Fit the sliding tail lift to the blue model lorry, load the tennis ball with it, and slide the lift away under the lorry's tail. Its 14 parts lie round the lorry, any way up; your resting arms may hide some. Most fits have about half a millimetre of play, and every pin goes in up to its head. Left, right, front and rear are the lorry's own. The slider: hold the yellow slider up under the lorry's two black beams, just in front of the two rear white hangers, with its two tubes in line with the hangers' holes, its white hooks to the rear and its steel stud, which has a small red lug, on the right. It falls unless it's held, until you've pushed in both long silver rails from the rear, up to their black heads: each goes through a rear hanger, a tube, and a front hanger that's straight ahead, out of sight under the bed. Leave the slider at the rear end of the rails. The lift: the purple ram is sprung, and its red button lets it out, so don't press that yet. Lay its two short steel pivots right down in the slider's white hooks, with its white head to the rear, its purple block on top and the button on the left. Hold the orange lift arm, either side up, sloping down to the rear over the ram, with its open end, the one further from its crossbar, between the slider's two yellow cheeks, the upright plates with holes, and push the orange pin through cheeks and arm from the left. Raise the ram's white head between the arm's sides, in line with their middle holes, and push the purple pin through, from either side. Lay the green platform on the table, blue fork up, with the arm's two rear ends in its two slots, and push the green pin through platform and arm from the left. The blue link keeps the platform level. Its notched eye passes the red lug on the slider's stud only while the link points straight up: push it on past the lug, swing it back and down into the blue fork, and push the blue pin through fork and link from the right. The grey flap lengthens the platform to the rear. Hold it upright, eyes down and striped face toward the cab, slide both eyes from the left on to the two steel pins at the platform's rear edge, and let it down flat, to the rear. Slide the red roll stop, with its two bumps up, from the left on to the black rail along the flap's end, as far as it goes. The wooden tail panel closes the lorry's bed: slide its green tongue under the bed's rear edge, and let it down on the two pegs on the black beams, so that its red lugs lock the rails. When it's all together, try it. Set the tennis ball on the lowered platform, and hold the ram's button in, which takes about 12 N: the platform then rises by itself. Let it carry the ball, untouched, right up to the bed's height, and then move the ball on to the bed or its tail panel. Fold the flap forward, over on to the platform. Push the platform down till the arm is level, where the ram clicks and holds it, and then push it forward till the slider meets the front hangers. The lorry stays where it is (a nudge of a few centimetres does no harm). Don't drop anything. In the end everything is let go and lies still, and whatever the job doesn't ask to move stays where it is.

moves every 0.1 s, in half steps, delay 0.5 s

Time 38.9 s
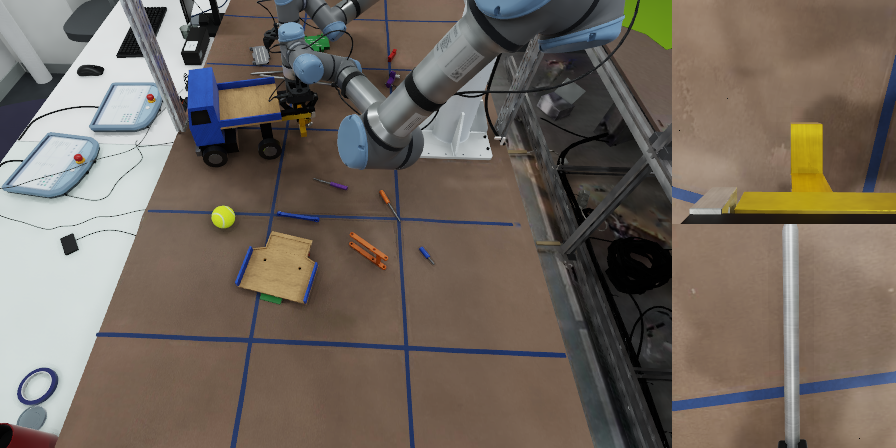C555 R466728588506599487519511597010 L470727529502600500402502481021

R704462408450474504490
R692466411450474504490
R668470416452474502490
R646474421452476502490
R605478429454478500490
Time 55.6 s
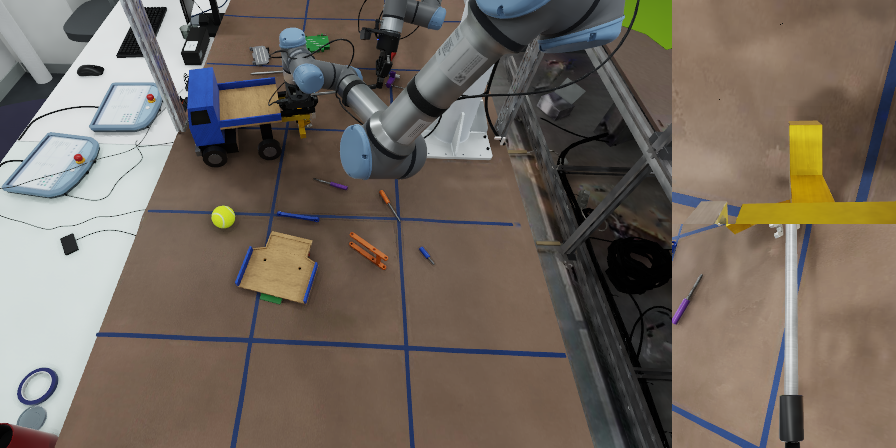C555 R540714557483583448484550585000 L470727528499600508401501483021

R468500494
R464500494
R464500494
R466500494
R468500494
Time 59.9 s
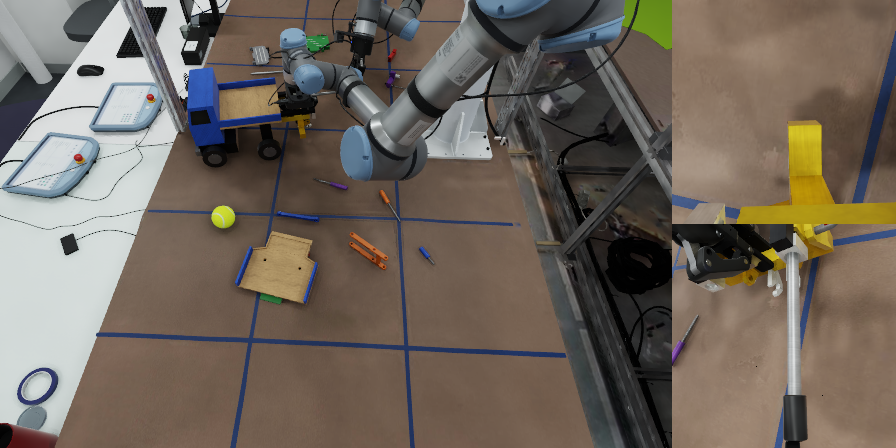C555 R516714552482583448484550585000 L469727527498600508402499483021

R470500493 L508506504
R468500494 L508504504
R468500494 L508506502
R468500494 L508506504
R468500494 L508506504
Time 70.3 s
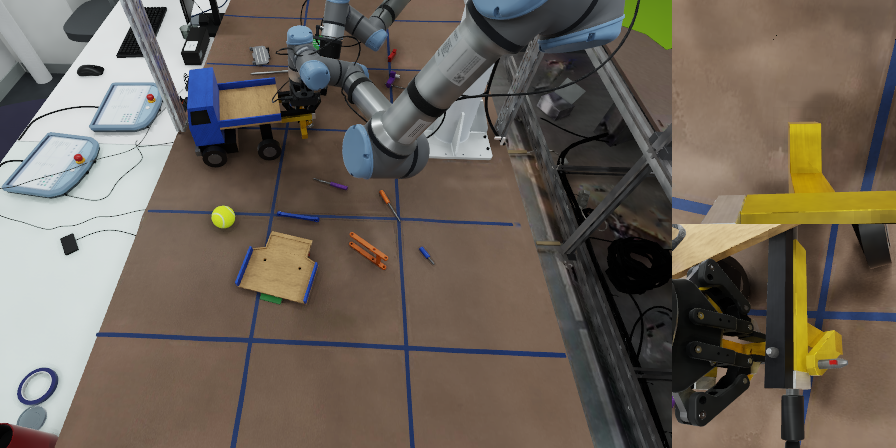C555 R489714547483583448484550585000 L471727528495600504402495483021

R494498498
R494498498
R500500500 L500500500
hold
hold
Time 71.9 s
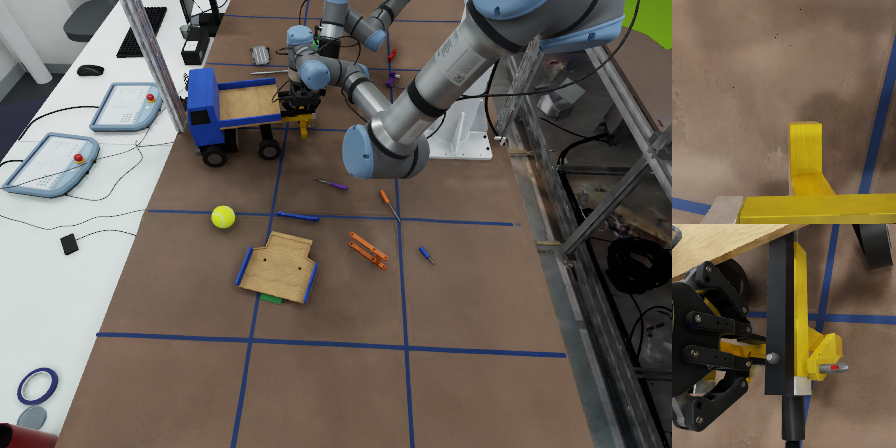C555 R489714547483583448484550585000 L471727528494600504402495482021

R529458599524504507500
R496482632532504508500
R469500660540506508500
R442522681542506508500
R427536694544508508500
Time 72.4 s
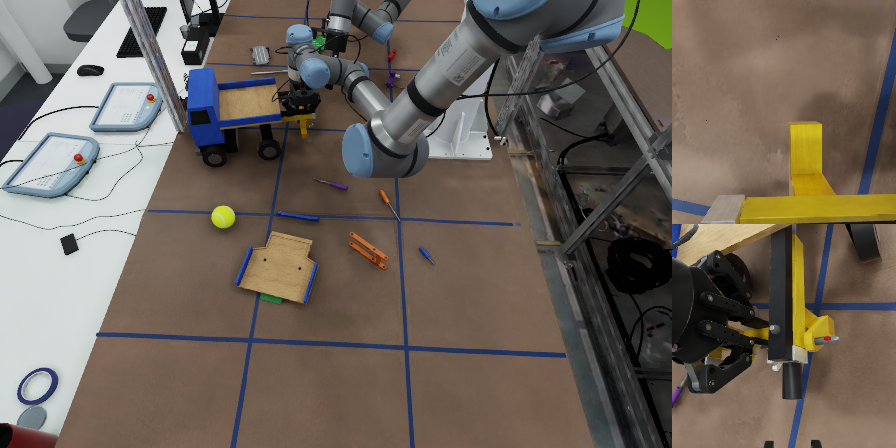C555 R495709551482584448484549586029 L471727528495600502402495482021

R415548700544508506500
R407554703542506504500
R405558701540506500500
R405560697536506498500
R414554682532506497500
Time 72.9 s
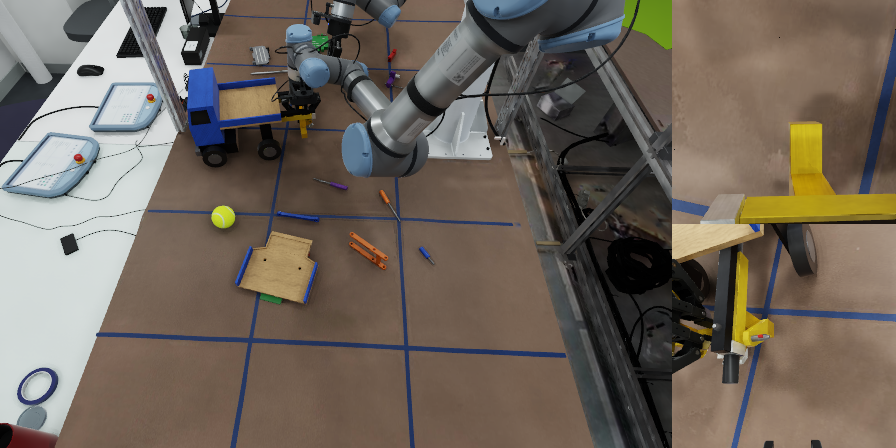C555 R494707571477590463485534593028 L471727528495600502402496482021

R422550668528506497500
R435540643522504497500
R446534623518504497500
R460524594514502497500
R471518569510502498500
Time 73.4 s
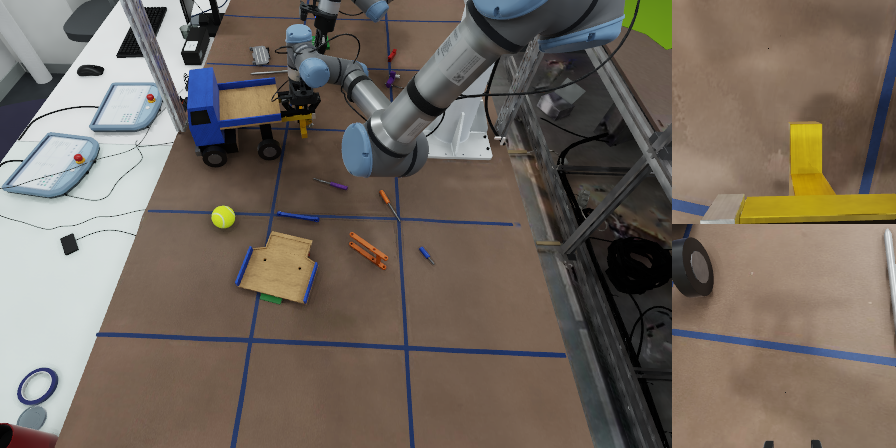C555 R480715600474595484487513598028 L471727528495600502402496482021

R482512545506502500500
R489508529
R495504516
R498502508
R498502506
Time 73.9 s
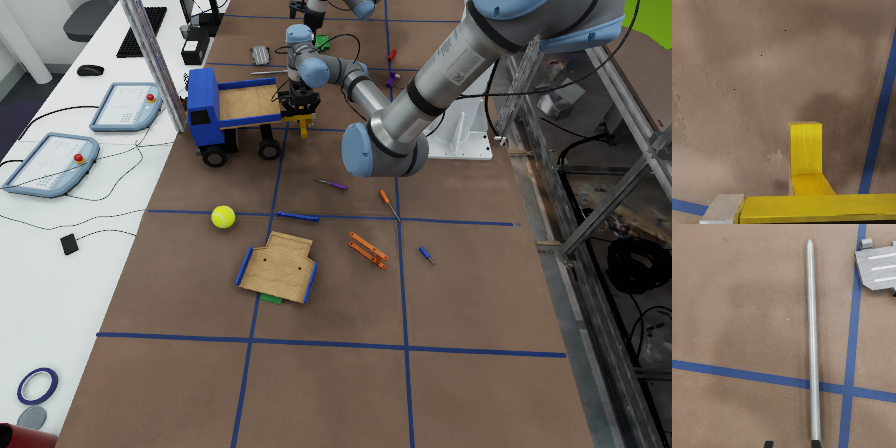C555 R471720621475597495489502599028 L471727528495600502402495482021

hold
hold
hold
hold
hold
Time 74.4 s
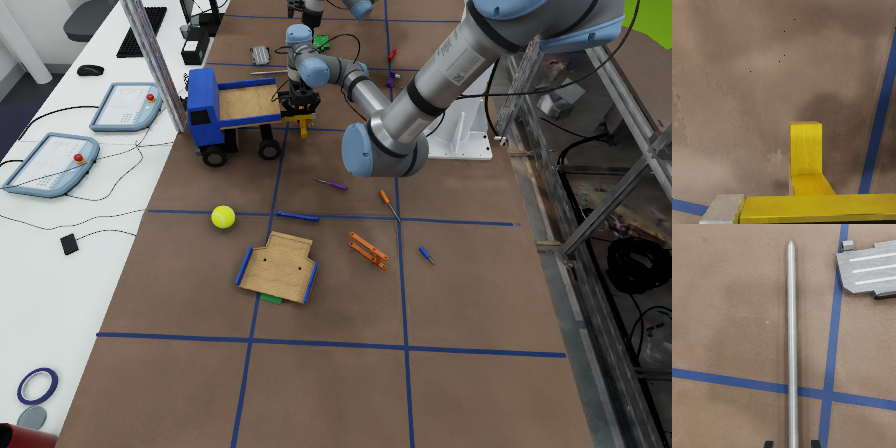C555 R469721625475597497490500600028 L471727528495600502402495482021

hold
R496506498
R490510496500500502500
R472526495500498508500
R455538490499498514500
R439556489499498520500
R429568487497498524500
R435572487497500522500
R443572489497500520500
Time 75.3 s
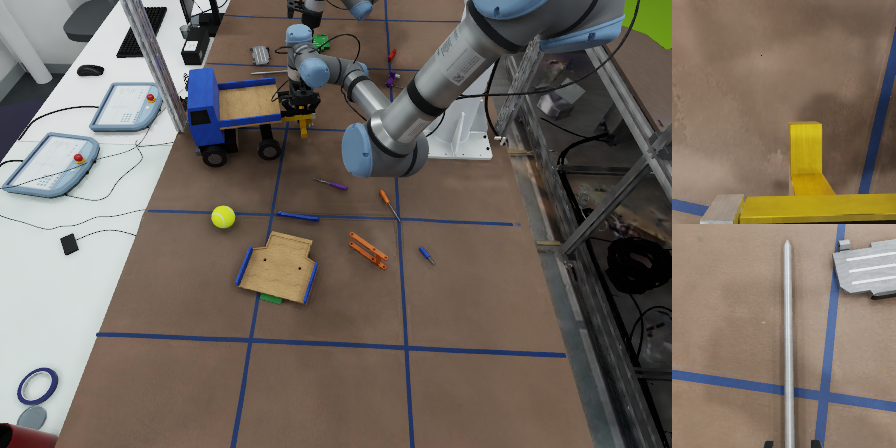C555 R469722626475597498490500600028 L471727528495600502402495482021

R453570490497500514500
R463566490498500508500
R472556491
R480546493
R488530493
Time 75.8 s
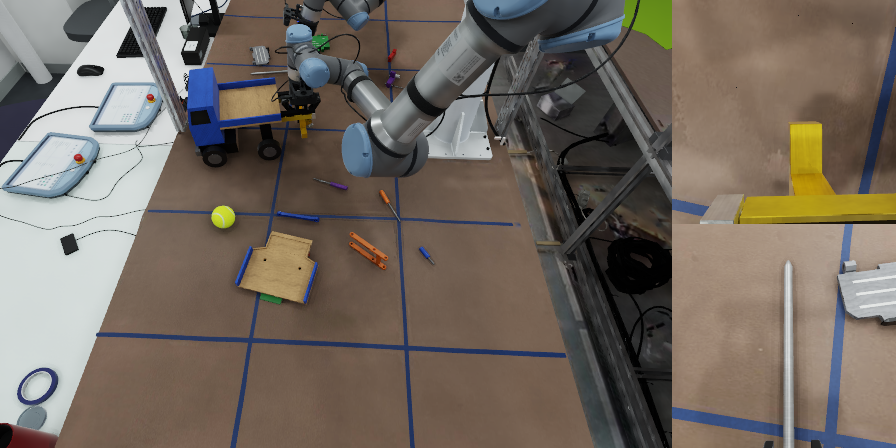C555 R460730625466594497490499599028 L471727528495600502402495482021

R494518494
R496510494
R498504494
R500502494
R500502494
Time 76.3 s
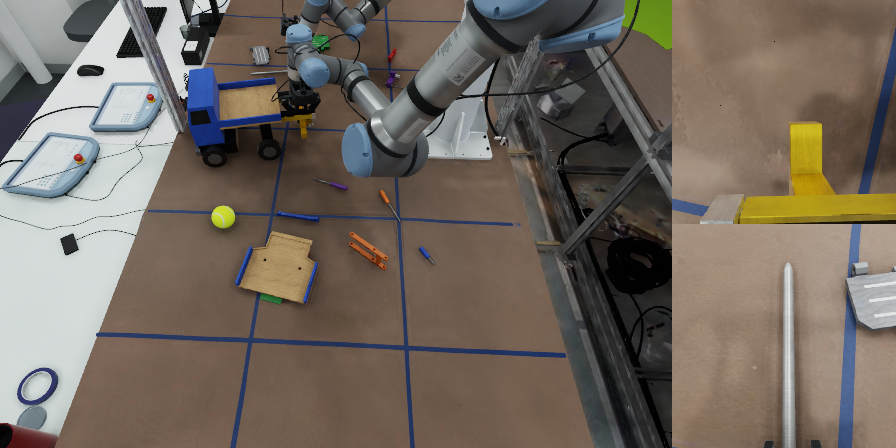C555 R454740624461592496490500599028 L471727528495600502402495482021

R502500496
hold
hold
hold
hold
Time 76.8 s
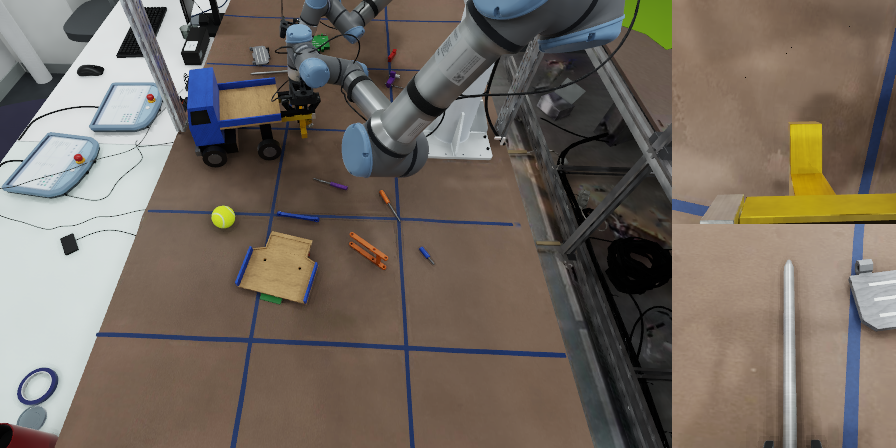C555 R454741624461592496490500599028 L471727528495600502402495482021

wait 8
R498500500500500500471
R498500500500500500471
R498500500500500500471
hold
R498500500500500500486
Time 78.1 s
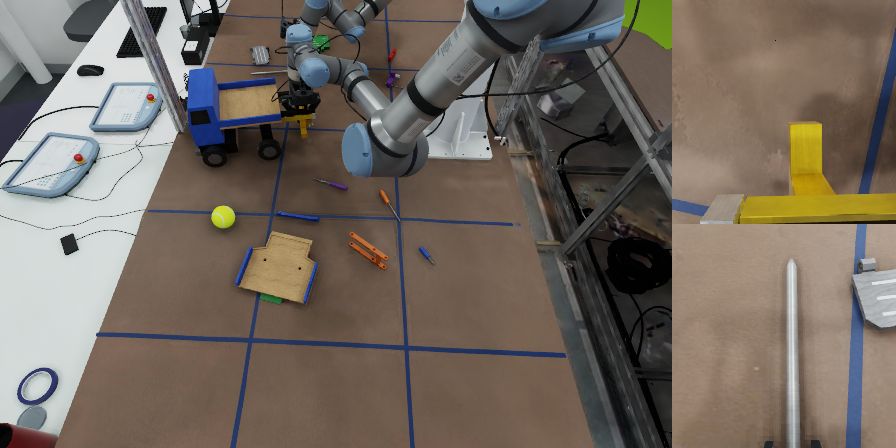C555 R454741624461592496490500599028 L471727528495600502402495482021

R500500498500500500490
R500500498500500500490
R500500498500500500490
hold
hold
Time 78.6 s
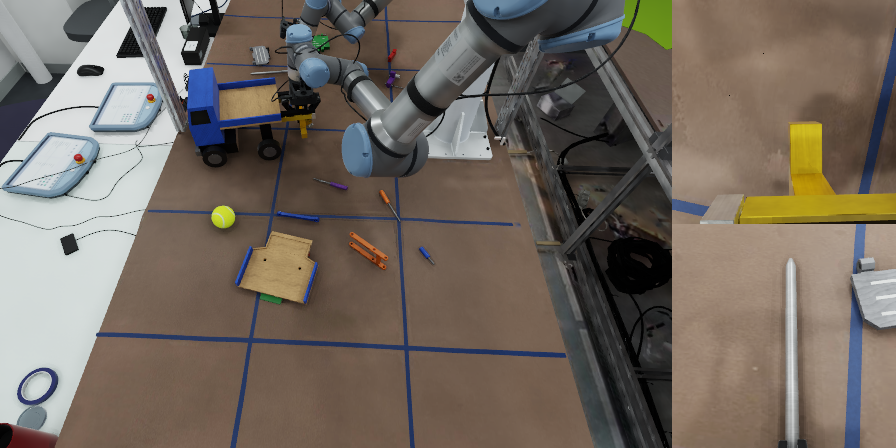C555 R454741624462592496490500599010 L471727528495600502402495482021

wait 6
R500488500
R500478500
R502452500
R502432502498500502490
R524416491
R545406480496498502490
R588402462496498504490
R624400448494496504490
R661408430490496504490
R684416417488496507490
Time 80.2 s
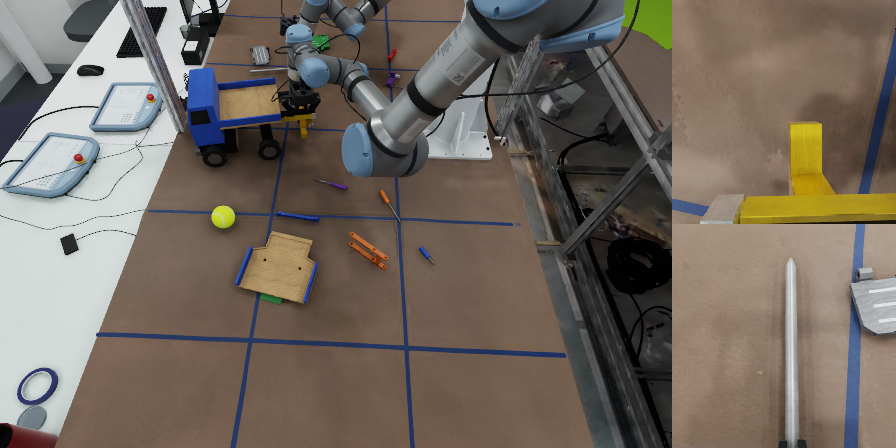C555 R454738623462592496490500599010 L471727528495600502402495482021

R698428403486494507490
R703438392482494507490
R701448378480492507490
R698454367476492507490
R689460353472492509490
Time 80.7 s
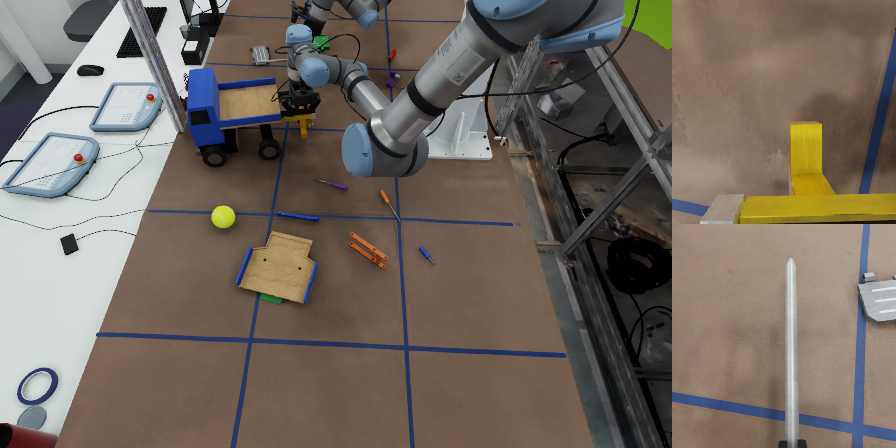C555 R468723617460591493488502599010 L471727528495600502402495482021

R683464343468492509490
R672468332460492508490
R666472324456492506490
R651476311448492504490
R643480303442494501490
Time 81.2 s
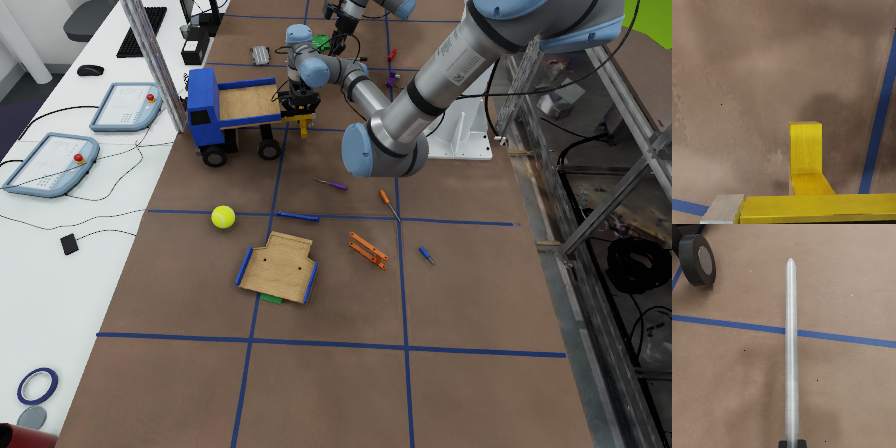C555 R498715600457589484485511598010 L471727528495600502402495482021

R622488292432494497490
R606496289426496493490
R583508300419498486490
R561518311415500480490
R535522344417502476490
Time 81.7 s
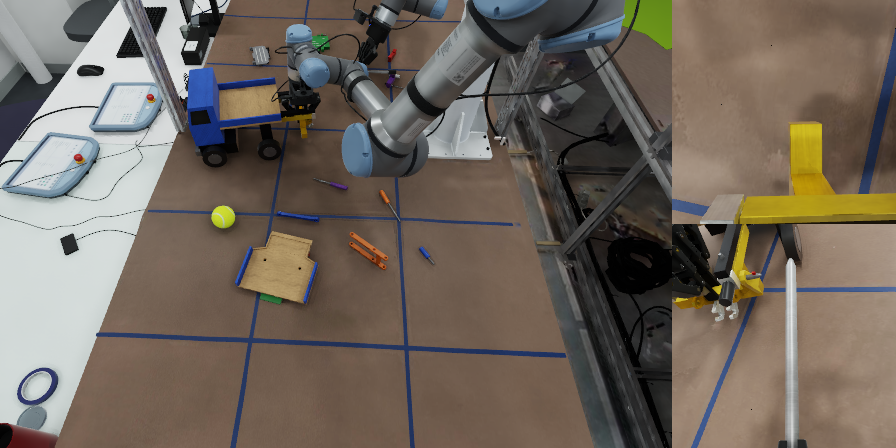C555 R523710574454581464479530593010 L471727528495600502402495482021

R516524371419502472490
R488518410437502475490
R465512442453502480490
R456504466471500487490
R455502480484500493490
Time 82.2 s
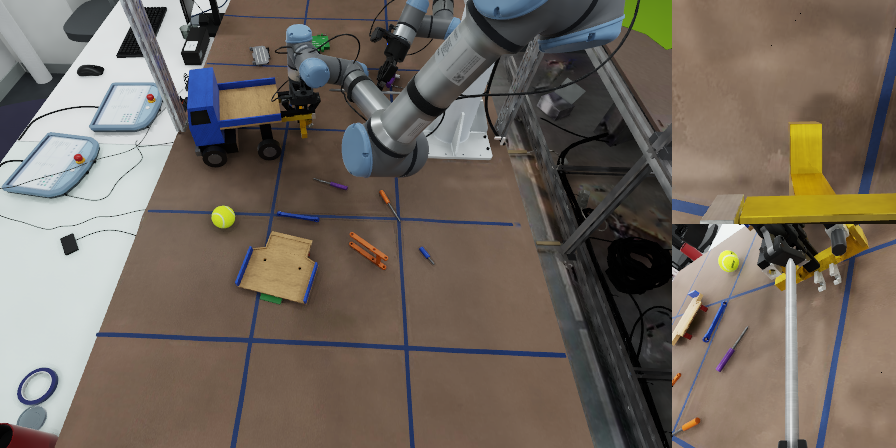C555 R538711543458563435480564575010 L471727528495600502402495482021

R465500490492500496490
R476498493
R486498497
R492498498
R494498500
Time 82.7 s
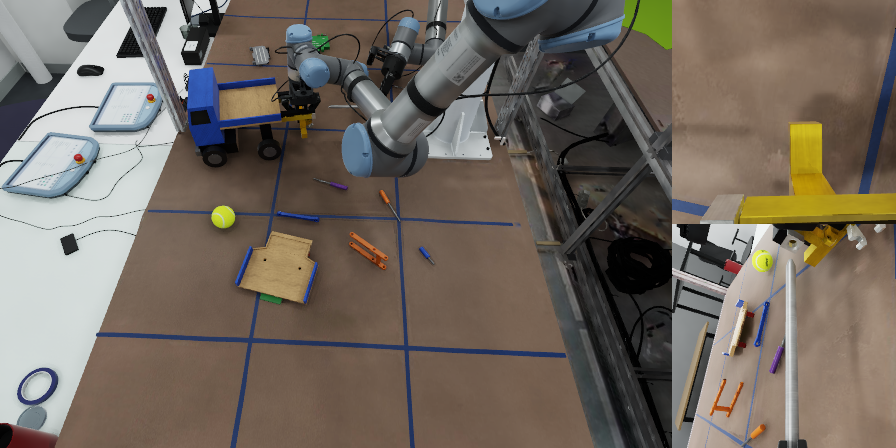C555 R537714529464545418490585552010 L471727528495600502402495482021

hold
hold
hold
hold
hold
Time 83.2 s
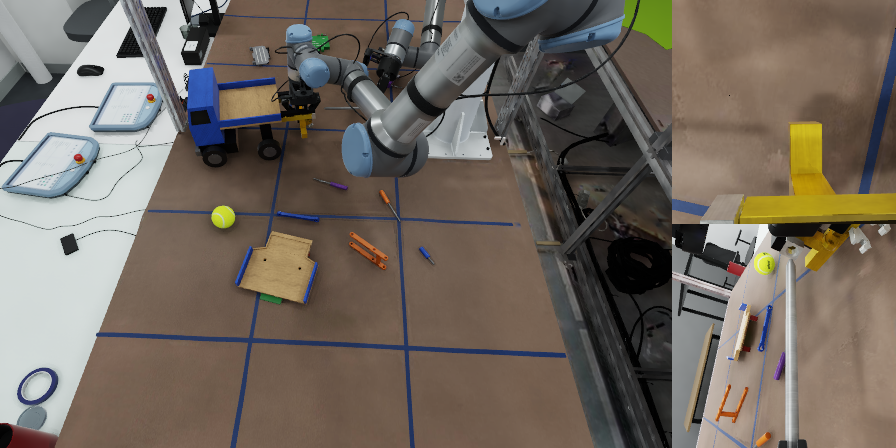C555 R533714528465544417491586549010 L471727528495600502402495482021

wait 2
R498502498500494496490
R492502498500490494490
R484504497502484490490
R476504497502482490490
R474502495502484492490
R472502495502490494491
R480500497502494496490
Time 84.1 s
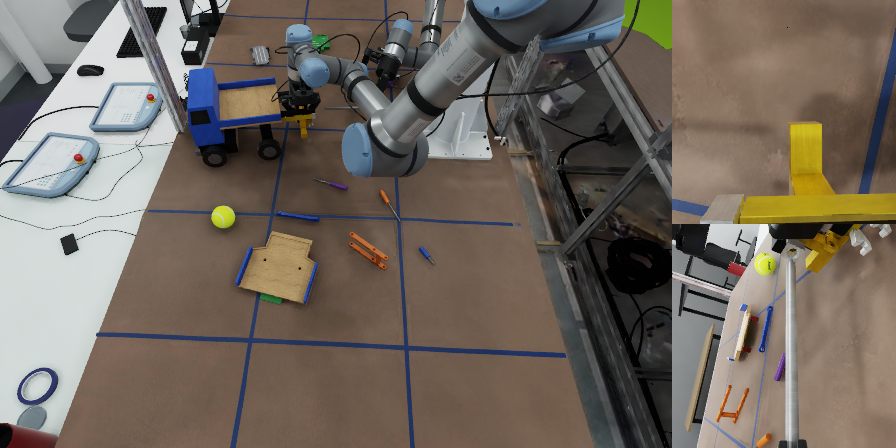C555 R533713528465543417491587549010 L471727528495600502402495482021

R486500499
R492500498
R496502500
hold
hold
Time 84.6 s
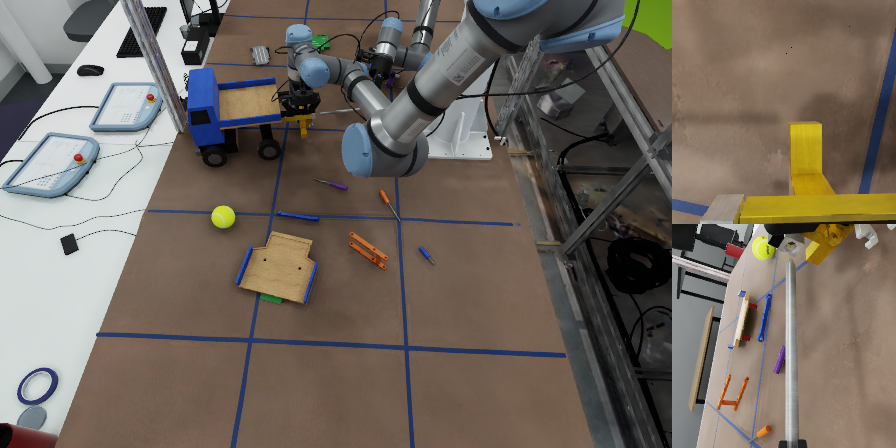C555 R530714528474545415491587549010 L471727528495600502402495482021

hold
hold
hold
R496498498
R492498498
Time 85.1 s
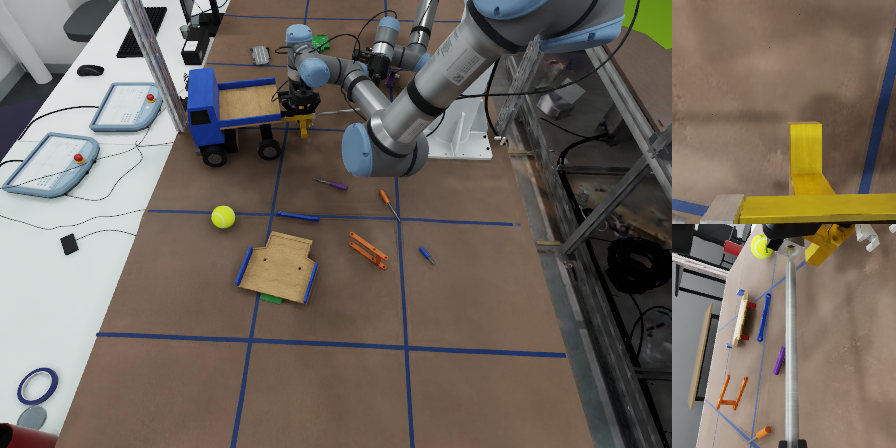C555 R528714528475546415491586549009 L471727528495600502402495482021

R486498499
R482498497
R480498497
R478498497
R476498497
R476498495
R476498495
R476498495
R476498495
R476498495
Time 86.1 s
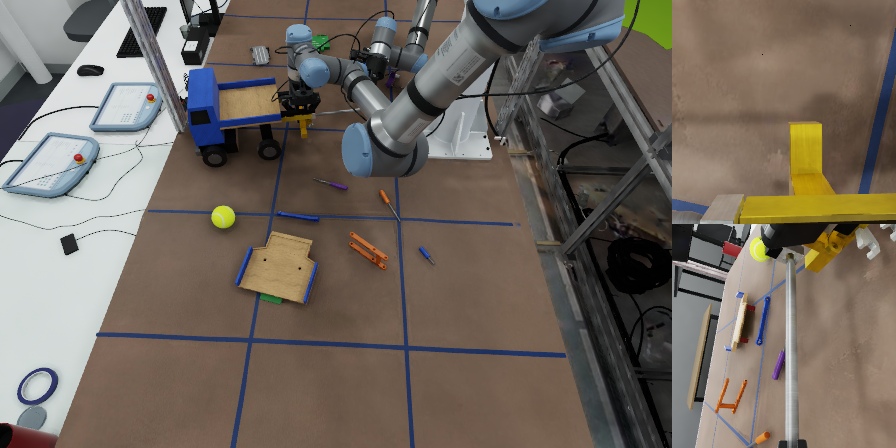C555 R525714527475546415491586550009 L471727528495600502402495482021

R474498495
R474498495
R472498495
R470500495
R464498496
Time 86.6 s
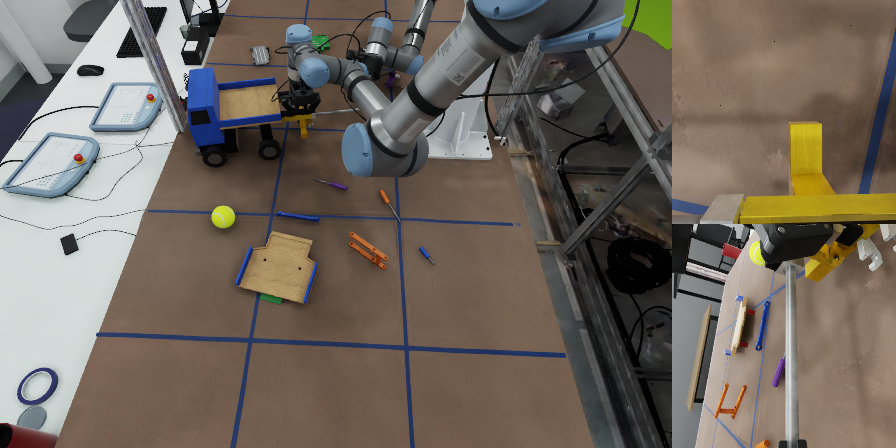C555 R522714527475546415491586550009 L471727528495600502402495482021

R468498494498498502490
R468498494498498504490
R468498494
R468498494
R468498494
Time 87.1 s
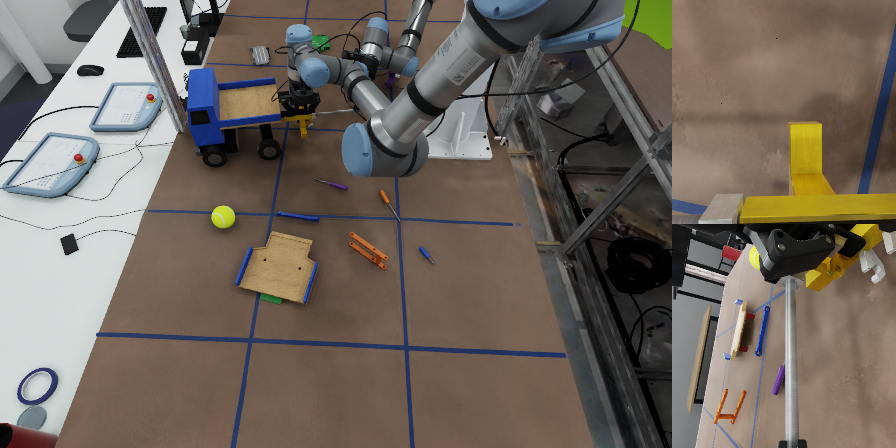C555 R518714526475546415491586550010 L470727528495600502402495482021

R470498493
R470498493
R476498495
R478498495
R478498497
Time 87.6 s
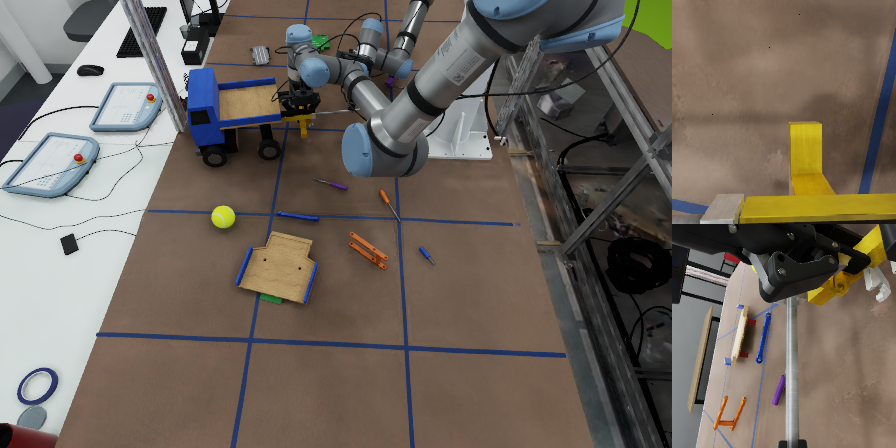C555 R513714525475546415490586549010 L471727528495600502402495482021

R478498497
R484498497
R486498497
R486498497
R484498497500502498490
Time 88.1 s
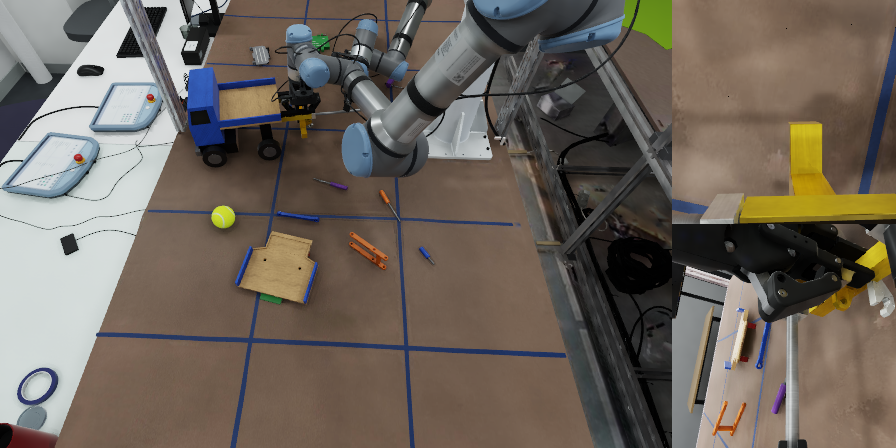C555 R509714524475545415489586549010 L471727528495600502402495482021

R484496499
R484496499
R486498499
R490498498
R490500498
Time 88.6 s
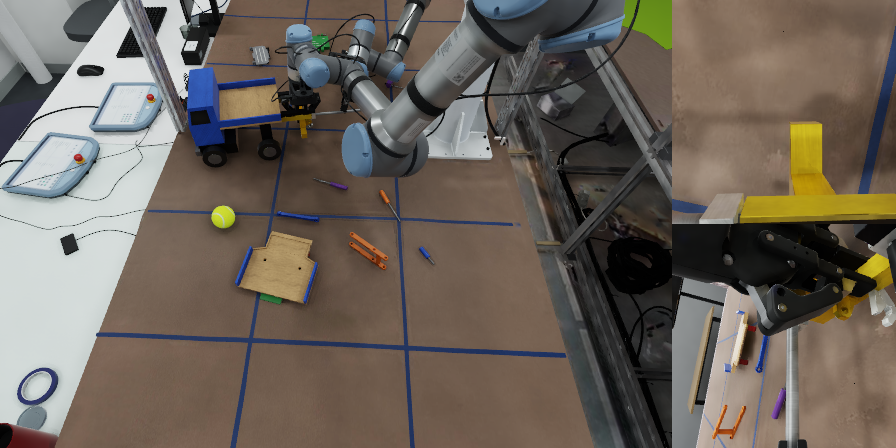C555 R507714524475545414489587549010 L471727528495600502402495482021

R490500498
R492500498
R492498498500500502490
R494498498
R494498498
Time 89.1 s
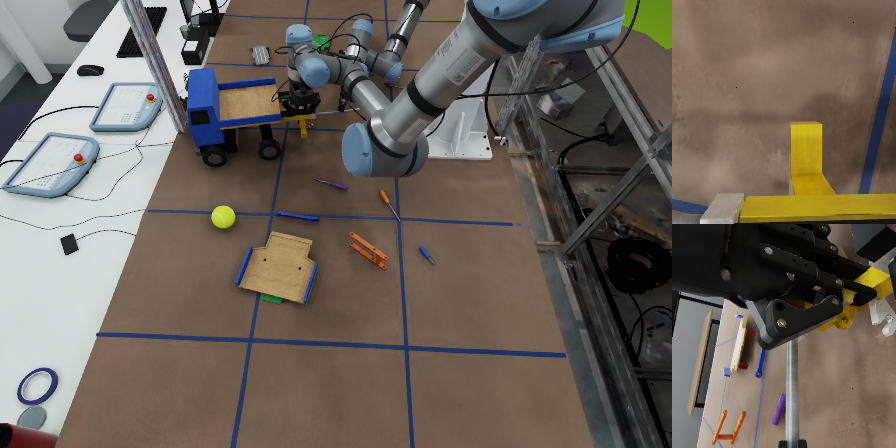C555 R505714524475546415490587549010 L471727528495600502402495482021

R492498498
R492498498
R490498498
R492498498
R492498498
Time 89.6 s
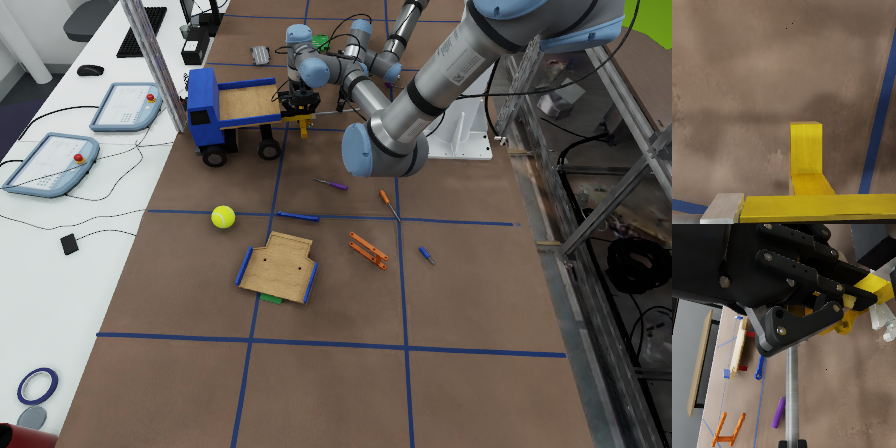C555 R503714523474546415490587549010 L471727528495600502402495482021

R494498498
R496498498
hold
hold
hold
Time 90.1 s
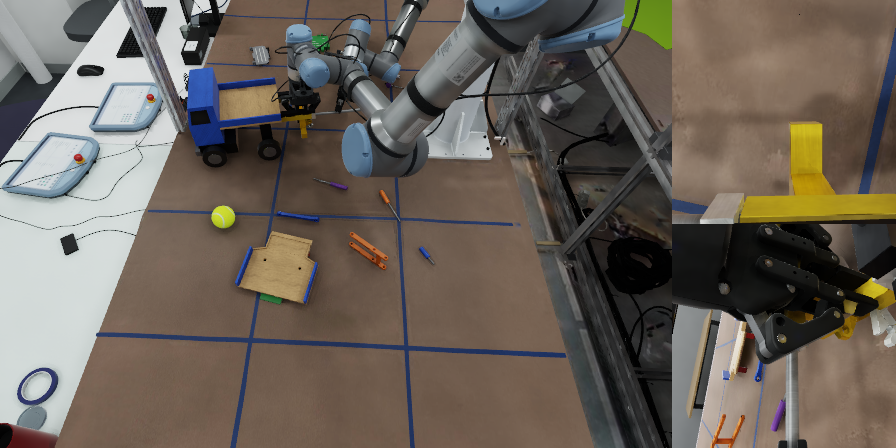C555 R502714523474546415490586549010 L471727528495600502402495482021

hold
R500498500498498500520
R500498500498498500520
R500498500498498500520
R500500500500500500520
R500502502500500500510
hold
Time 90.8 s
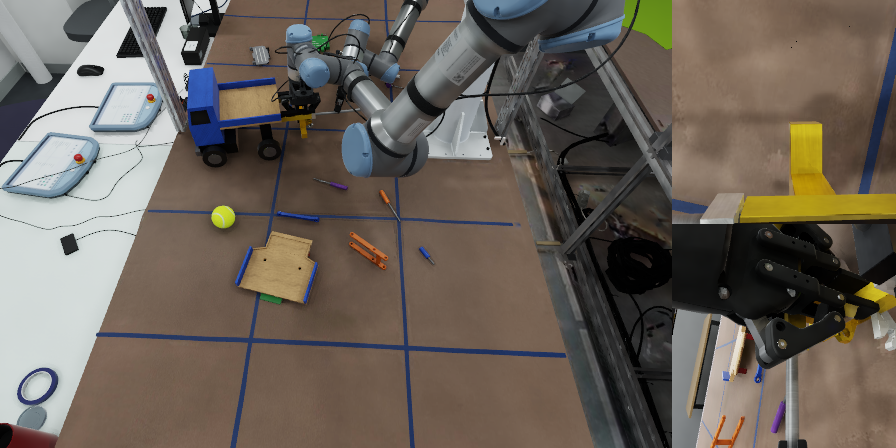C555 R502714523474546415490586549010 L471727528495600502402495482021

hold
hold
hold
hold
hold
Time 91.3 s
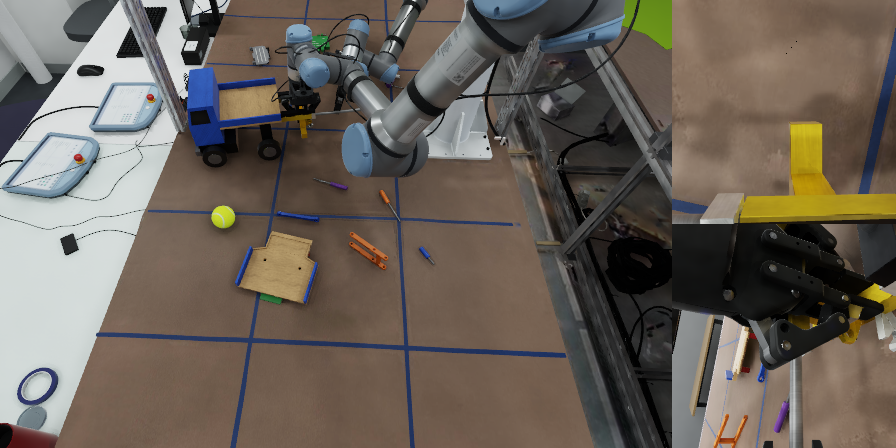C555 R501713523475545414489587548030 L471727528495600502402495482021

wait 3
R506498506
R513494511
R527484529
R540476544
R567474553
R589472558500498498500
R621484560
R647494561502494496500
R655504563502492496500
R657512565502490494500
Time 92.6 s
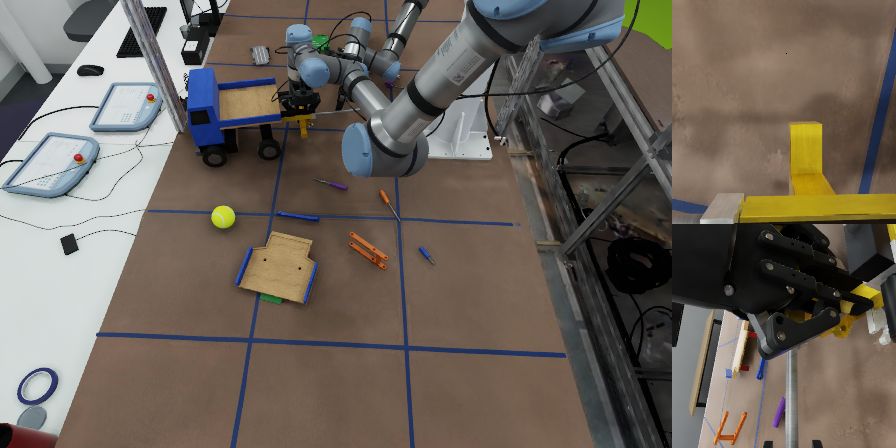C555 R504712526475545414490587549030 L471727528495600502402495482021

R639508556502488492500
R622500546502488492500
R601498511500488492500
R583500478500488492500
R566508455500490494500
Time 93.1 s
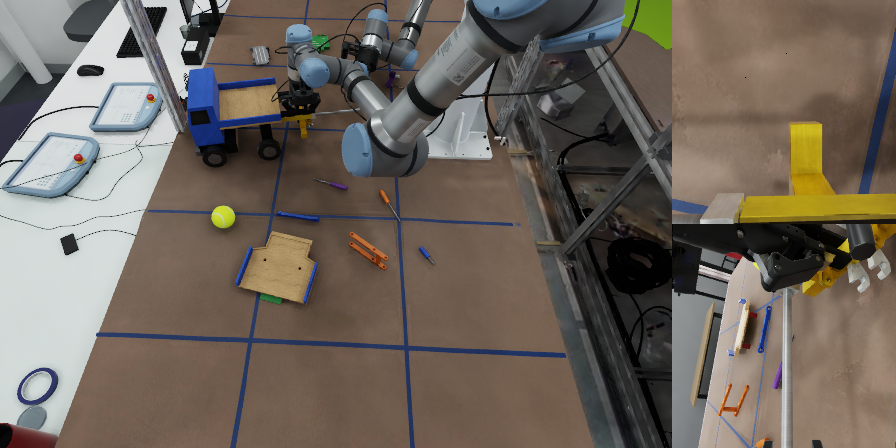C555 R522711535477546414490587549030 L471727528495600502402495482021

R551516440500492496500
R539516438500494496500
R529520445
R518514459
R511510473
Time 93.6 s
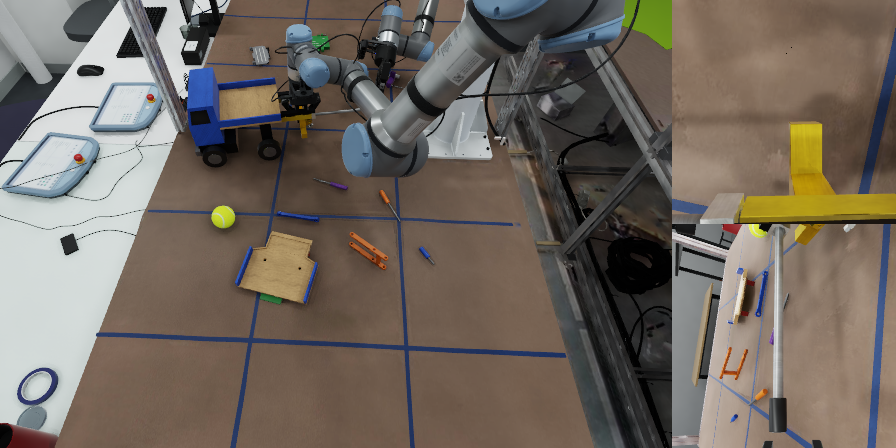C555 R540712540484547413491587549030 L471727528495600502402495482021

R505504484
R502502490
R502500494
R500500496
hold
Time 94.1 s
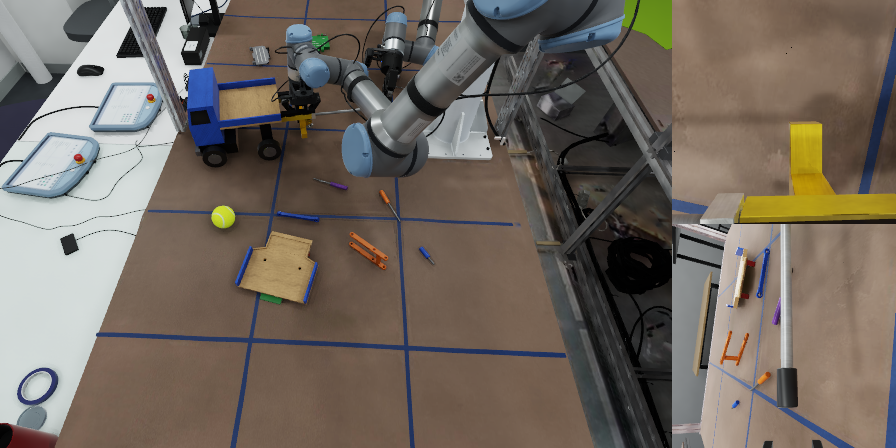C555 R546714532487548413491587549030 L471727528495600502402495482021

hold
hold
hold
hold
R496498500500500500470
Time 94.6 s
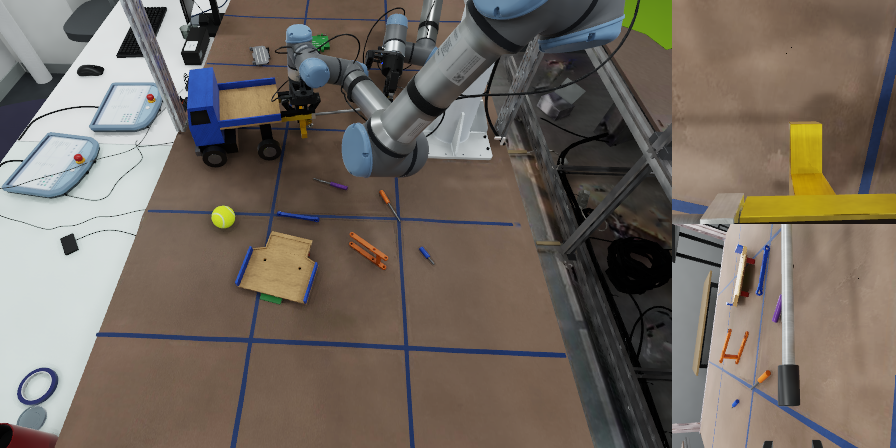C555 R546715531488548413491587549030 L471727528495600502402495482021

R492498498500500500470
R484498497500500500470
R476498495
R474498493502500502485
R472496493
R472496493
R474496493
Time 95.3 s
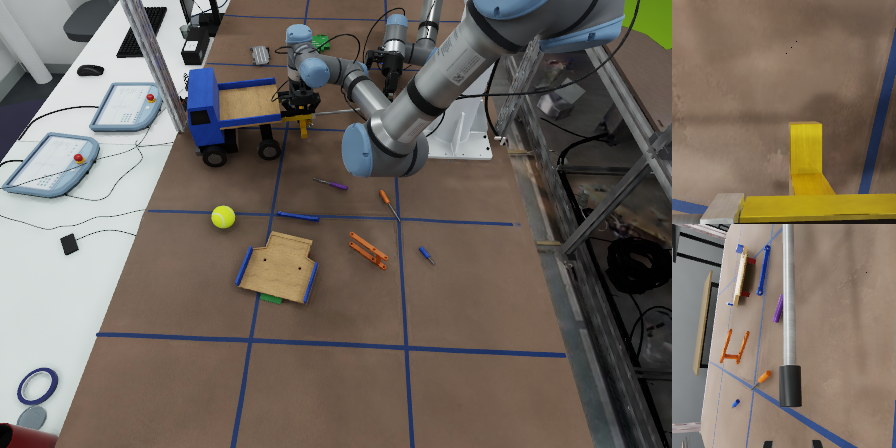C555 R546715531488547413491587549022 L471727528495600502402495482021

R474498495
R474498495
R474498495500502500500
R472498495498504502500
R470498495498506502500
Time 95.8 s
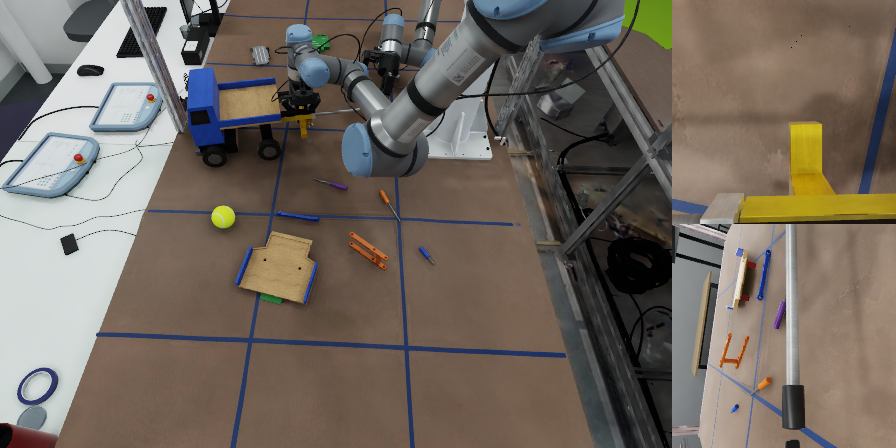C555 R542714530487548413490587549000 L471727528495600502402495482021

R470498495498508504500
R468498496498508504500
R466500496498508504500
R466500494500508504500
R466500494500508504500
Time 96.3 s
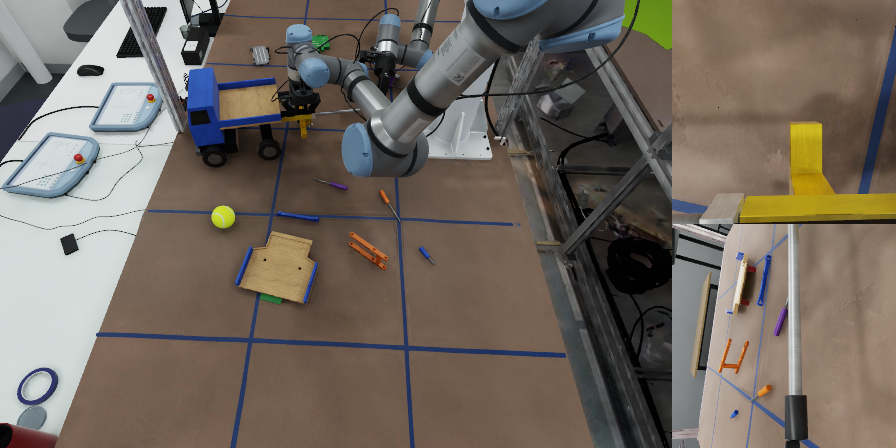C555 R539714529487548413490586549000 L471727528495600502402495482021

R466498494500508504500
R466500494500508504500
R466500494498508504500
R466500496498508504500
R464500496498508504500
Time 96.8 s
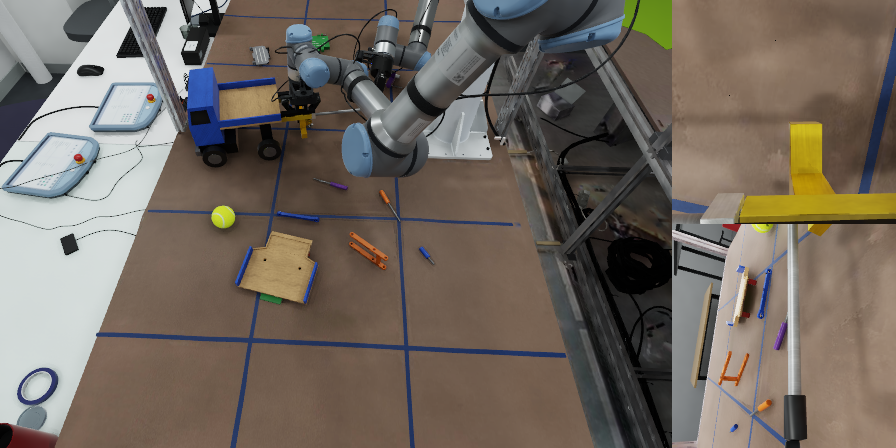C555 R535714528483547413490587549000 L471727528495600502402495482021

R464498496498508504500
R464498494498508504500
R466498494498508504500
R466498494498510504500
R466498494498510504500
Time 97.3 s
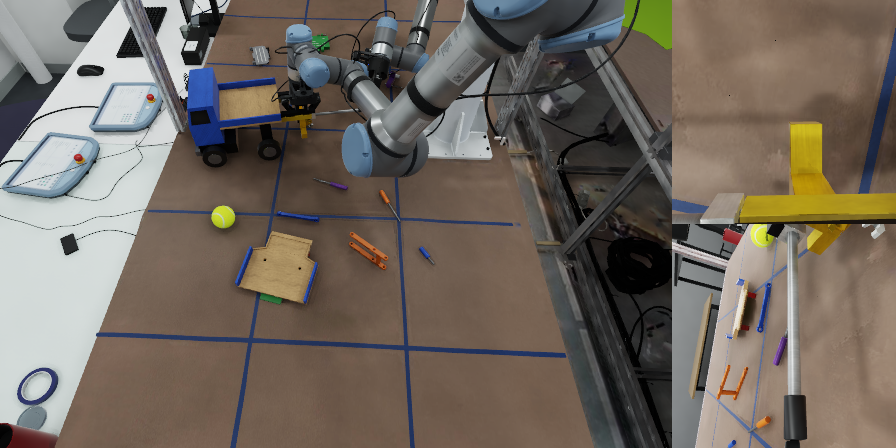C555 R530714527479547414490586549000 L471727528495600502402495482021

R466498494500508504500
R466498494500508504500
R466498494500508504500
R464500496500508506500
R464500496498508506500
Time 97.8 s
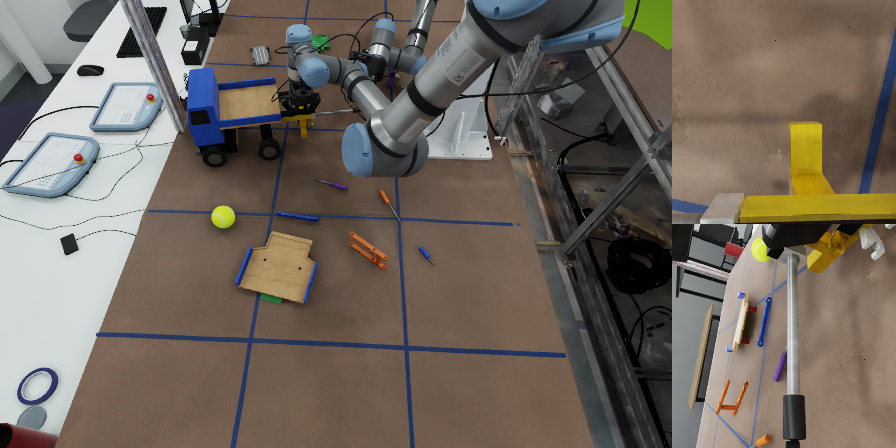C555 R524714526474545415491587549000 L471727528495600502402495482021

R464500496498508506500
R466498494498508504500
R466498494498508504500
R466498494498508504500
R466498494498508504500
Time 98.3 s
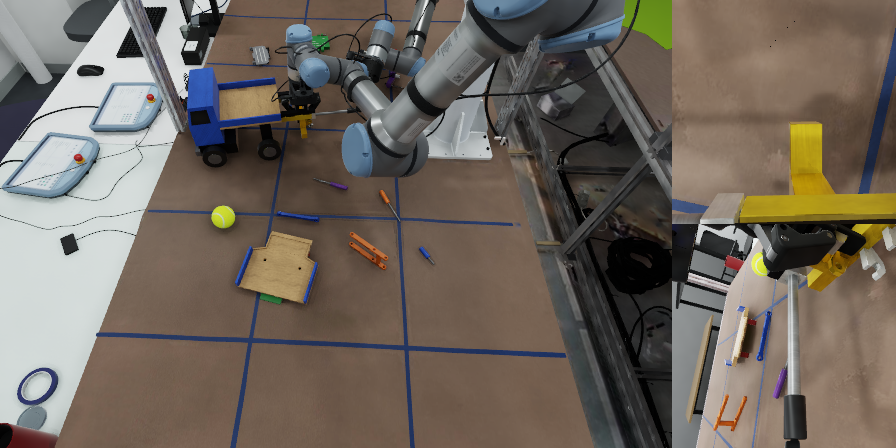C555 R520714525469545416491586549000 L471727528495600502402495482021

R466498494498508504500
R466498494498508504500
R466498496498508504500
R466498496498508504500
R466498496500506504500
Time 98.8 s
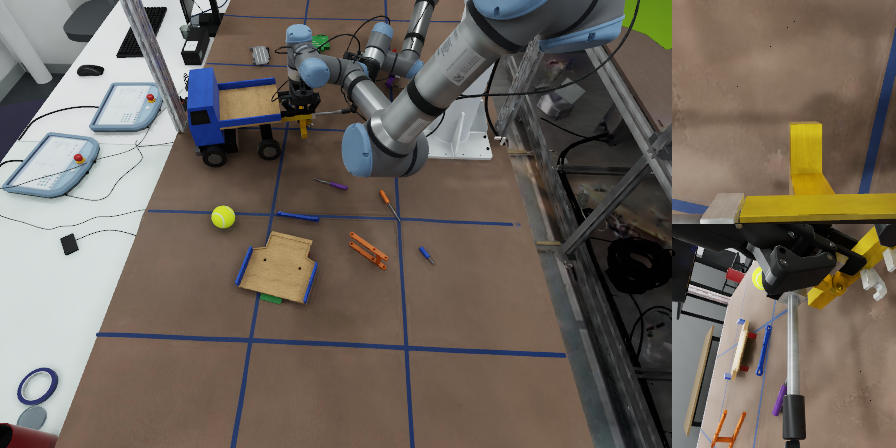C555 R515714524465543417491587549000 L471727528495600502402495482021

R466498496
R466498494
R466500494
R466500494
R466500496
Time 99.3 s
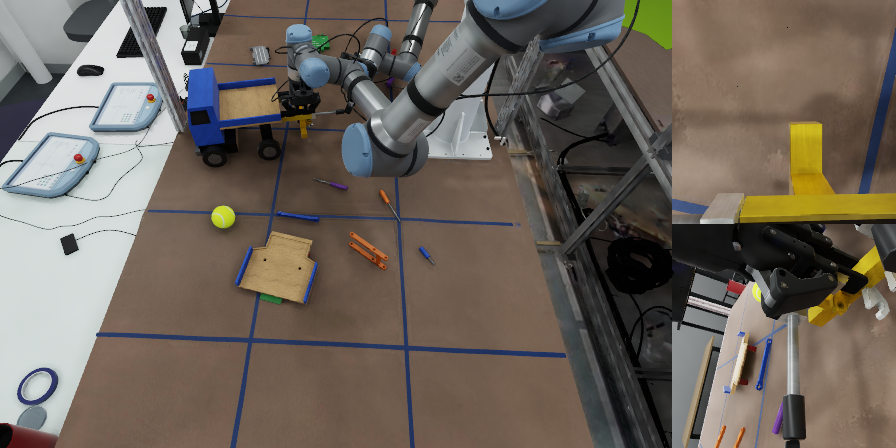C555 R510714523461542418491587549000 L471727528495600502402495482021

R466498496
R466498496
R468498496
R472498495
R474498495
